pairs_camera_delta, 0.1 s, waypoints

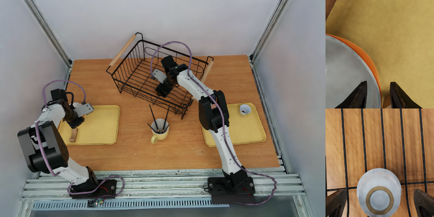R -5 -104 1081, -36 24 90, 52 -75 41, 73. L -425 57 1008, -4 23 97, 64 75 -15, 27. Camera 951, -2 -49 -87

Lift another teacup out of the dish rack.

R: position x=-3 y=+1 z=+3 rotation rx=+0.2 ry=+0.1 rz=+0.0 grip=-40 | L: position x=+0 y=-7 z=-18 rotation rx=+0.4 ry=-0.5 rz=+0.3 grip=+1
